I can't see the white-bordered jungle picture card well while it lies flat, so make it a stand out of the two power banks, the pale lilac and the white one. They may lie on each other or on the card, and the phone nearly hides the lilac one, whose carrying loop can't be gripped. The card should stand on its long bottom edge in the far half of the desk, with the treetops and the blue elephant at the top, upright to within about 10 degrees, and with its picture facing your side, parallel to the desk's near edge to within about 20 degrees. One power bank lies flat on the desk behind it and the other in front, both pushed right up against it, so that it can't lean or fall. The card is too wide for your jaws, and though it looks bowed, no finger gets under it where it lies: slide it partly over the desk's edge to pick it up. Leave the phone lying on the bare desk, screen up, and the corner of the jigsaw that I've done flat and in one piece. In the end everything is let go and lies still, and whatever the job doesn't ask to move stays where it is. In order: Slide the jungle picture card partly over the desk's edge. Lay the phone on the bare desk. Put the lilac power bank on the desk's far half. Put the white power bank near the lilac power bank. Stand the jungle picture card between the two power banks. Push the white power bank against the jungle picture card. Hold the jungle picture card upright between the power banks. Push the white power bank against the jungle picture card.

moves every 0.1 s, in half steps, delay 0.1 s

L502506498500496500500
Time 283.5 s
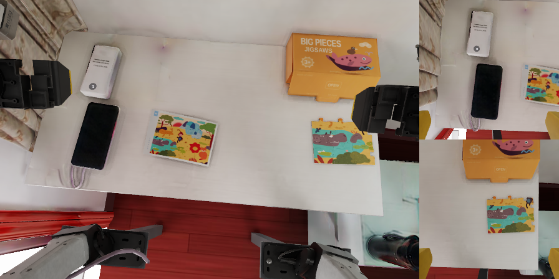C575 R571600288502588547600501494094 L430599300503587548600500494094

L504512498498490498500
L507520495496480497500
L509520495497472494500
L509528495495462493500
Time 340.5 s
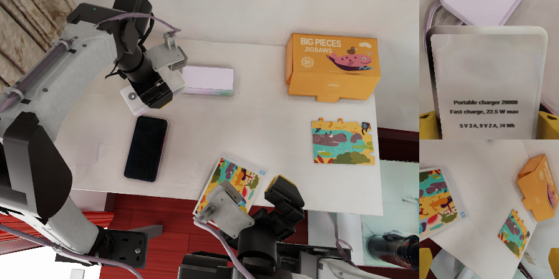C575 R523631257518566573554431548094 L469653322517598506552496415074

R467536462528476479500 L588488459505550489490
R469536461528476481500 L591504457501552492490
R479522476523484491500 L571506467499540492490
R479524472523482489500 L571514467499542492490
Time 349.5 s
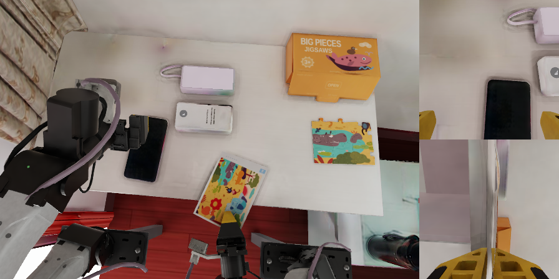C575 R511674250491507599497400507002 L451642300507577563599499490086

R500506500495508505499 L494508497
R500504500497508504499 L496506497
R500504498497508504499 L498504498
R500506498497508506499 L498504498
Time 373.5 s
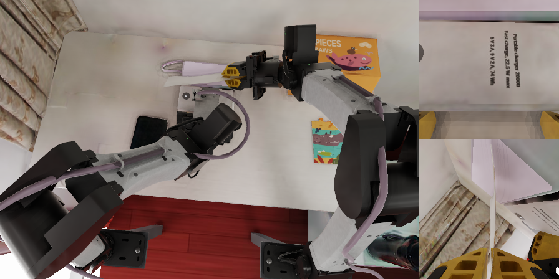C575 R508653330414545524511562422001 L498673310507576565600499491086

R493438511510504497499 L484494468
R502420514512504499499 L485494460
R506406515512502501499 L490496449
R520390512512502501499 L487492441496504502500
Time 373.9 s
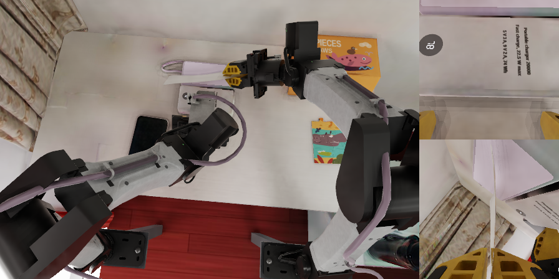C575 R509650330415547524511560421001 L495671307505575566600500492086

R531380508514504500499 L485486443498506500500
R527398511518504502499 L489490459
R539406505520502502499 L484490470496508502500
R550416494514502500499 L477490473493512505500
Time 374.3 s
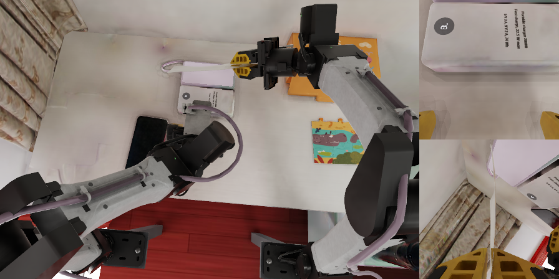C575 R513639330416547525509559420001 L493668301507574566599500490086

R553420492516502500499 L479490474492516503500
R562418495522502499499 L483488480492520503494
R565420488520502500499 L484494482491524505494
R573426485520502500499 L484494482489528507500
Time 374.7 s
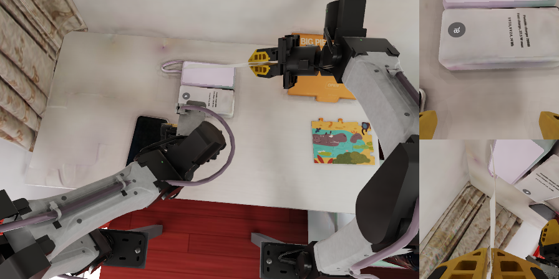C575 R524635328417549527506556417001 L490664300510574566599499486082

R549436492522500499499 L492500481491524507500
R547440490522500497499 L501494490491526507493
R554446483518500498499 L503490496491528507493
R572446479518502498499 L507476507493532507500
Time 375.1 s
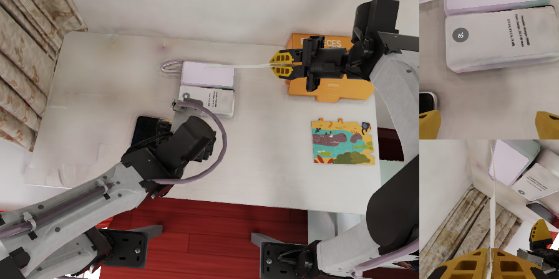C575 R534632325418550529504555417001 L487662299514576563597502477076

R557446489524500497499 L517472508496528502500
R553456486522500497499 L519478508494530503492
R553468475516500498499 L513490505491534507492
R567476468514502496499 L507496507487536512494
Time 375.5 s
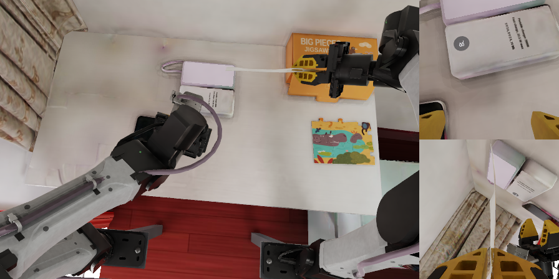C575 R545631322420550532501554416001 L486659302517578560595504468069

R550476480516500496499 L511496505491532507500
R545480474518500496499 L513498505491532507490
R548488466514500496499 L510506503487534510491
R559494453510502497499 L509504507485536512495
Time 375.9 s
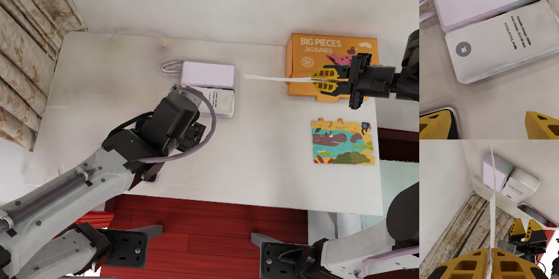C575 R555631316421551534498554416001 L485658304520581555590508457058

R544496460510500497499 L513506505487532508500
R537506455509498495499 L513504505489534507492
R536512445507498495499 L511504505487536508492
R544518432505500495499 L509502507487538508494
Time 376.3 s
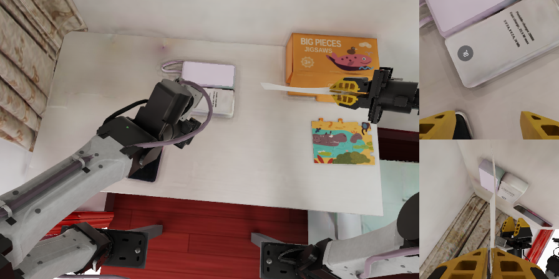C575 R564632309422550536496554416001 L483658306520585549584511447050

R534512450507500493499 L513502505490532503500
R530512446509498491499 L515502504490534503490
R527512436507498491499 L511502505487536506492
R531514424505498491499 L509502509487540506500
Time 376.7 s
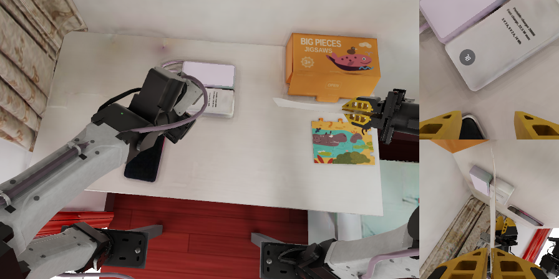C575 R571636301422550538493553415001 L482657308522587543576512436040

R531514422507498491499 L508500513487546506490
R527518420509496489499 L508500515485552508492
R519516437509496491499 L506502517485556508486
R509510455509494491499 L506500517485560506490
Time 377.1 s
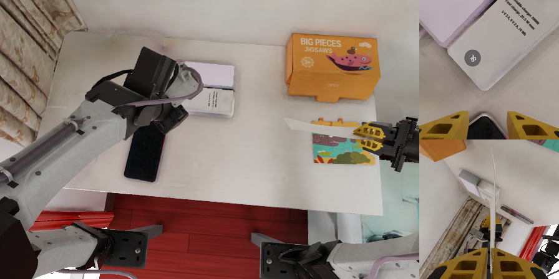C575 R577640289423550540489552415001 L479657311523592533563512424028

R499502474507494493499 L506502517485560506489
R494496483505494493499 L506500519486562504493
R493494489503496496499 L506502519486562504495
R493494491 L504502518488560503500
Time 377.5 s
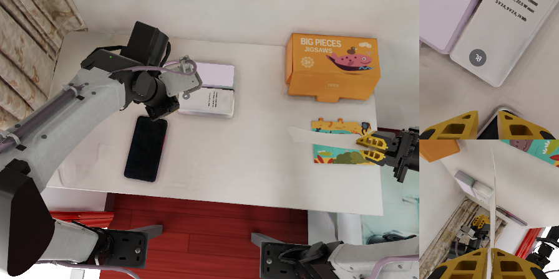C575 R579642285424550540492554417001 L476656315522596519542508410014

R493492491 L502504518488560501500
R493492491 L500504518486560502500
R493492491 L508506513490544497500
R495492491 L509510511492540497500
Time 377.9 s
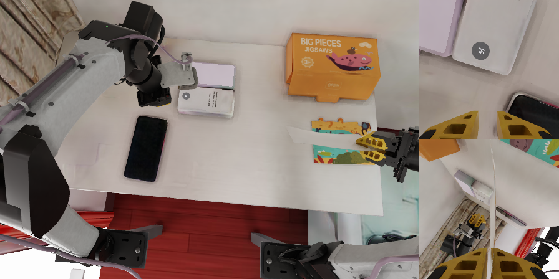C575 R579642285424550540492555417001 L473656319520598508518504402013

R495492491 L509510505490536497500
R495492491 L505512507490534497500
R493494493 L505516505490530497500
R493494493 L506520503492526497500
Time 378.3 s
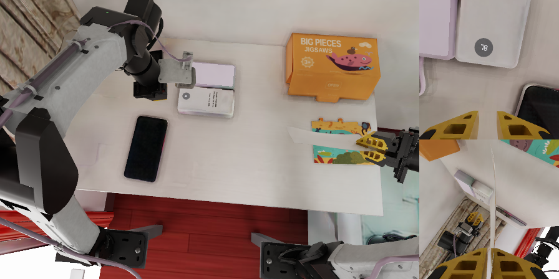C575 R579642285424550540492555417001 L472656322519598503503502400013

R495494493 L510520501491520495500
R495494495 L512520497491514495500
R495494495 L512518497493510495500
R495492495 L513516494493508493500
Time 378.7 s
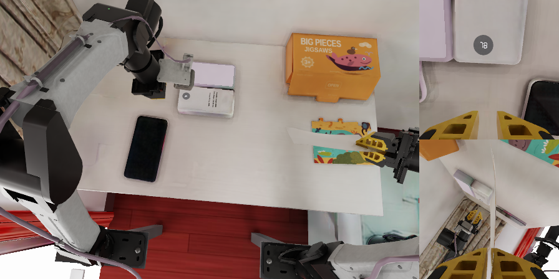C575 R578642285424550540492555417001 L471658323518598500495501400013

R495492495 L513514492491506493500
R495492495 L511514493491504493500
R495494495 L513514492491504493500
R495494495 L513514492491504493500
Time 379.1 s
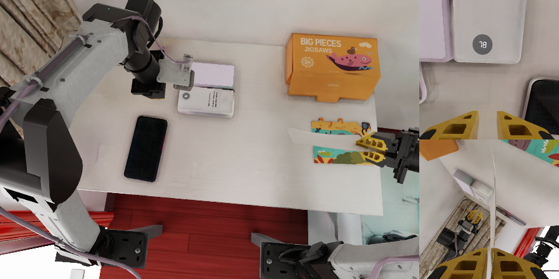C575 R578642285424550540492555417001 L471658323518598500493502400013

R496494497 L513514492491504493500
R498496496 L515514492491504493500
R498496496 L515514492491502493500
R498496496 L515514492491502493500
R498496496 L515514492491502493500
R498496496 L515514492491502493500
R498498498 L515514492491502493500
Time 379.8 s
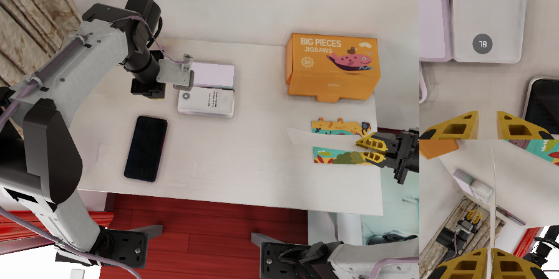C575 R578641284424551540493555417001 L471658323518598500493501400013

L513510492493502495500
L511502495495502495500
L508498499
L508498499
